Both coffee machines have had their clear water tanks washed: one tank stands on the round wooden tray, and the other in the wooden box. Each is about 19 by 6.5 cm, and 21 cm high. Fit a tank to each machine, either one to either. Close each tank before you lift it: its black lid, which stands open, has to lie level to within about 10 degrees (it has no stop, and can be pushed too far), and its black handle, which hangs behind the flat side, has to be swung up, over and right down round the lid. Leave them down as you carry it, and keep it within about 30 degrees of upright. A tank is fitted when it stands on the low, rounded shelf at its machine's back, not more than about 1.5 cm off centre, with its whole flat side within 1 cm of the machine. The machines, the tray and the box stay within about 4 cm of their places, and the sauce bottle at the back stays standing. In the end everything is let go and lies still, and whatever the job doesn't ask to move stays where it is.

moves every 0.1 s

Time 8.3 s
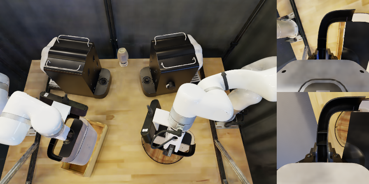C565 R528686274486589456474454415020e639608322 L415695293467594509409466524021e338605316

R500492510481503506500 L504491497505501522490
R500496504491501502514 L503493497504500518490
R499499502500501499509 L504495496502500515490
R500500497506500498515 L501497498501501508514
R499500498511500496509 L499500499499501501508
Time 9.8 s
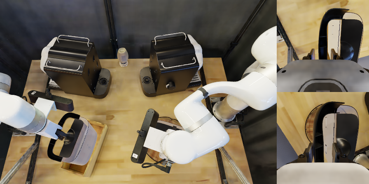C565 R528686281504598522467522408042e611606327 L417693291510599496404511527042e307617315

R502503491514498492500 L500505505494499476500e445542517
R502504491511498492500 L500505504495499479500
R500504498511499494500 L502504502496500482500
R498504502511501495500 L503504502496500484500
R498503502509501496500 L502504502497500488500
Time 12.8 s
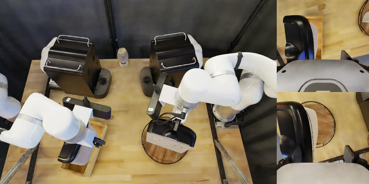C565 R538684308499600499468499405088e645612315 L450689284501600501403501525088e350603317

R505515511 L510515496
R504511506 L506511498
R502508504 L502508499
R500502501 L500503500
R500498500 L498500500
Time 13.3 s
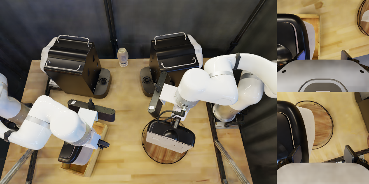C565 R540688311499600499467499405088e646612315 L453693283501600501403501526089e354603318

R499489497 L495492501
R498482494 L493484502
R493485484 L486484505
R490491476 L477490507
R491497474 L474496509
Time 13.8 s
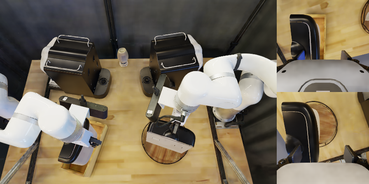C565 R537682304499600500467499406088e643611316 L445689285500600500403500526089e345603316

R492499476 L477499509
R493503480 L481502507
R494505483 L483504506
R496505488 L487504505
R497504491 L491503504
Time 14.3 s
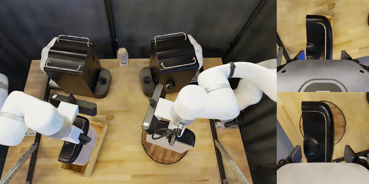C565 R534684296499600499467499405088e639609317 L437690287500600501403500526089e335605314

R499502496 L496502502
hold
hold
hold
R499506500 L500506500
R499513500501500499500 L500513499499501500500
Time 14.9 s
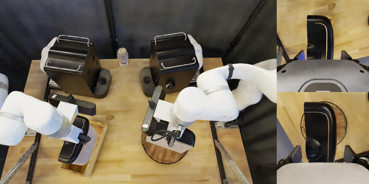C565 R534685295499600499468499405088e638609317 L436691288501600501403501526089e334605314

R501520501 L499519499
R501521500 L499521500
R502518501500500499492 L498518500500500501492
R502514500500500499492 L498514500500500501492
R501509500500500500490 L499508500500500500490
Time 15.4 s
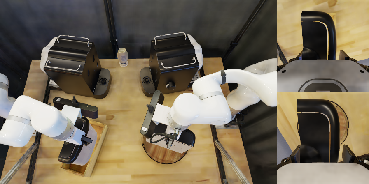C565 R534694295500600500468500405081e636609317 L436699288501600500404501526082e336605314

R501505500500500500494 L499505500500500500494
R501503500500500500494 L500502500500500500493
L500501500
R500501500501499500494 L500501500500500500494
hold
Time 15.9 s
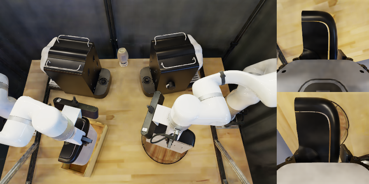C565 R534695295500600501468501405074e636609317 L436700288501600500404501526074e337605314

R500500499500500500494 L500501500500500500494
hold
R500501501500500500494 L499501500500500500494
hold
R500501501500500499494 L500500500500500500494
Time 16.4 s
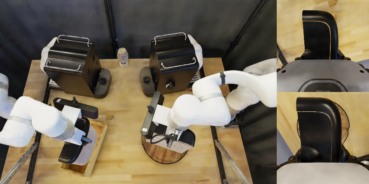C565 R534695295500600500468500405067e636609317 L436701288501600500403501526067e336605314

R500501500500500499495 L500500500500500500495
R500500500500500500473 L500500500500500500473
R500500500500500500473 L500500500500500500473
R501501500500500500474 L500500500500500500474
R500500500
R500500500
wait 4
R500495500 L500492500
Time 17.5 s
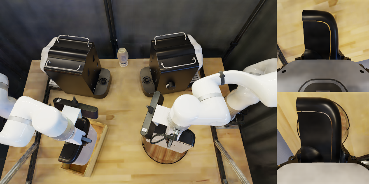C565 R534695295501600501468501405067e636608317 L436701288500600500403500526067e336605314

R500489500 L500484500
R499480500 L503470499
R497473499 L504459499
R496472498 L505454499
R496473498 L505454499
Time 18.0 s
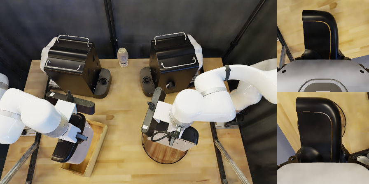C565 R535686296502600501468501405067e637609317 L435685288499600500404499526067e333605314

R496478498 L505463499
R496483499 L505472500
R497491499 L503485500
R497495499 L503493500
R498497499 L501498501
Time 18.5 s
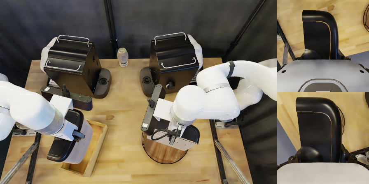C565 R535681295501600501468501405067e637609317 L436676287500600500404500526067e333605314

R499497499
R499497499 L501498500
R499498499
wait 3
R498499501500496500490 L503500509501500501490
R497499501499492500490 L505500518
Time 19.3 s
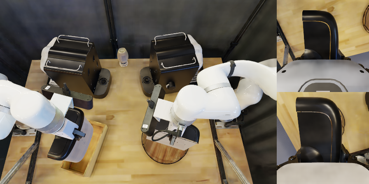C565 R534681295500600500472501404067e637609318 L437676290500600501404500527067e333605314

R497500502499488500490 L509500529500498501490
R497501503500486500490 L510501536500497501490
R496501504500483499490 L512502542500497502490
R495501504499480499490 L513501544500497502490
R494500504499479499490 L514501546500497502490
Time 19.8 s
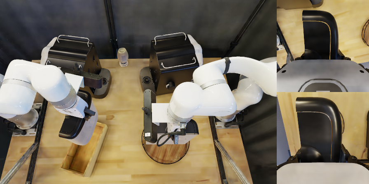C565 R532681297501600500505500400067e634607321 L443676310497600502403497523067e338604316

R493500505499477500490 L515501546500497502490
R493500505499475500490 L517503548500496503490
R493500506500475499490 L519504551500496503490
R493500506499474499490 L520505553500496503490
R493501505499472499490 L519505554500496503490
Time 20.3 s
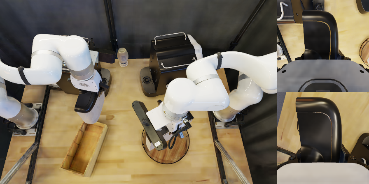C565 R528681300502600499552499415067e630606325 L451677336493600503402492518067e351603321

R492501506499472499490 L515506551499498502490
R492500505499472499490 L511507548499499502490
R492500506499473499490 L509507547
R493500506500473499490 L509508548
R493501506500473500490 L507508545
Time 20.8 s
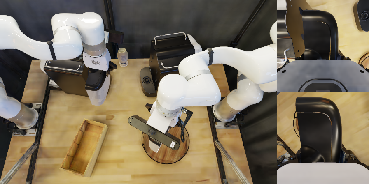C565 R525681302503600500586497449067e626605328 L457680359491600502402491517067e361604328

R493500504499474500490 L506509541500499501490
R494500505499476499490 L505509531
R494500505499478499490 L503509524
R494501504500480499490 L497510518
R495501504500481500490 L492510515
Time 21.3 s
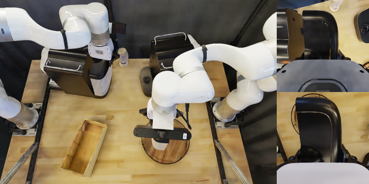C565 R521680305504600500600496496067e622604330 L458685375490600502402490517067e366605334

R496500503499483500490 L488510510
R496500503500486499490 L489509507
R497500502500489499490 L492508503
R498500501500492500490 L496508501
R499500501500496500490 L498506499
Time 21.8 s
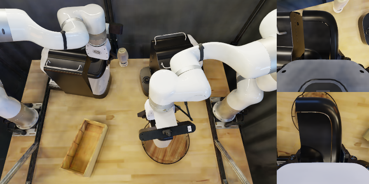C565 R519680306504600501598496518067e620604331 L454689378490599502402490516067e365605333

L498505499
L498503499
L499502500
L499502500
L499502499
L499502499
L499502499
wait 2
R498500504 L501501499500500501514
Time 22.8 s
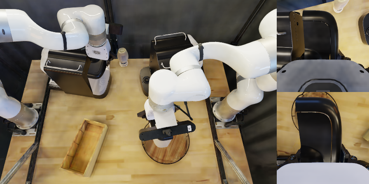C565 R519680306504600501598496519067e620604331 L454689378490599502402490516067e365605333

R497501508 L503501499500500501507
R495500515500499499490 L505501499500500500512
R493500520 L506499499500500500506
R491500524 L504492499500501500505
R491500526 L504484499
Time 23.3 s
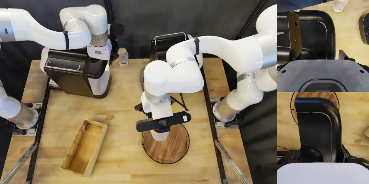C565 R516681315505600501598495521067e617604332 L455688378489599502402489516080e366605334

R491500528500501499490 L505469499
R490500529 L507459499
R489501533 L506454500500500497508
R490501536500500499490 L503455500500500496508
R489501541 L495463503500500495507
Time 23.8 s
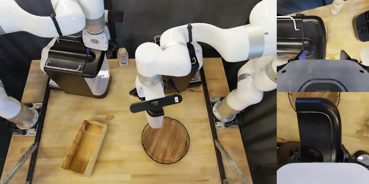C565 R511681331507600501597493521067e613604334 L456669377491600501402491517087e364605333

R488501544500501499490 L489470504500500495500
R488501546501502498490 L472476506500499497500
R489501545 L461478507500499497500
R490501542 L454481509500499496500
R492502541 L453484508500499496500
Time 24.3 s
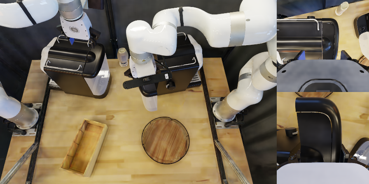C565 R506681351509600502597491521067e606605338 L442659380497600500402497518088e353603326

R492502540 L462489506
R492502539 L473492505
R494502537500501499490 L487497502
R495503535 L496498501
R496504528
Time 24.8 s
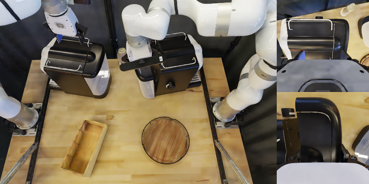C565 R503683370510599502597490520067e599607343 L430656382499600500401499516088e346603321

R497504522
R503506517
R508507516
R512509513
R511509509
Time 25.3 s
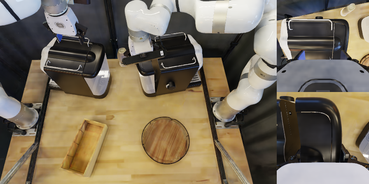C565 R505686379510600502597490520067e599607344 L430655382499600500401499516088e346603321

R508508504
R505507502
R502505501
R502504501
R502503501
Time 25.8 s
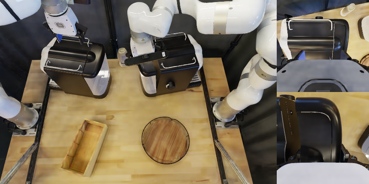C565 R507689380509600502598490520067e600607344 L430655382499600500401499516088e346603321

R501503501
R501503502
R501502502
R501502501
R501503501
R501503501
R501503501
R499503501500500500514
R498503501500500500507
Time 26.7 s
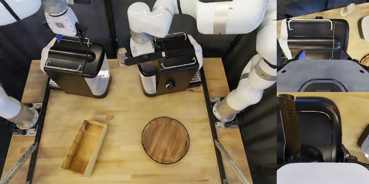C565 R506689380509600502598491520071e600607344 L430655382499600500401499516088e346603321

R497503500500500499512
R497501499500500499506
R497494499500500499505
R499487499
R497472500
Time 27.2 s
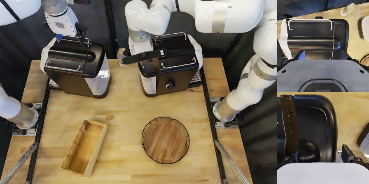C565 R505685380511599502597489520080e599607345 L430655382499600500401499516088e346603321

R496462499
R495456500500500503508
R498457500499500504508
R507465503499501503507
R513473506500501503500
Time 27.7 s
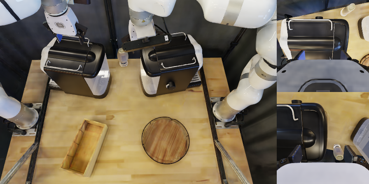C565 R505666379507600501598493520087e600607344 L430655382499600500401499516088e346603321

R528480508500501503500
R541482509500500503500
R548484511500501503500
R548487510499501503500
R538492508
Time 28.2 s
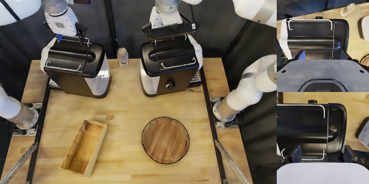C565 R525656384500600500598500521088e617604337 L430655382499600500401499516088e346603321

R528496506
R514500502
R505501501
R501503500
R501503500
R501503500
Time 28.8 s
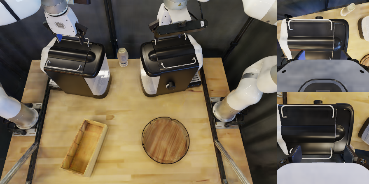C565 R530655385500600500598500520088e621604335 L430655382499600500401499516088e346603321

R501502500
hold
hold
hold
hold
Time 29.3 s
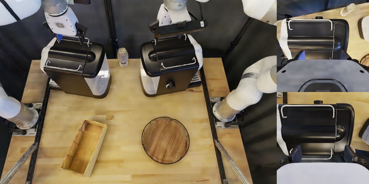C565 R531655385501600500598500520088e621604335 L430655382499600500401499516088e346603321

hold
hold
hold
hold
hold
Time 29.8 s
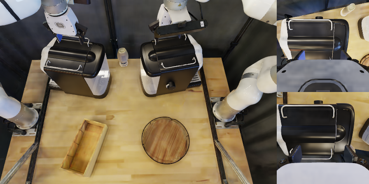C565 R531655385501600500598499520088e621604335 L430655382499600500401499516088e346603321

hold
hold
hold
hold
hold
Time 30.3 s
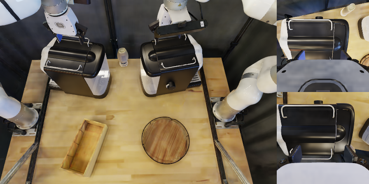C565 R531655385501600500598499520088e621604335 L430655382499600500401499516088e346603321

done
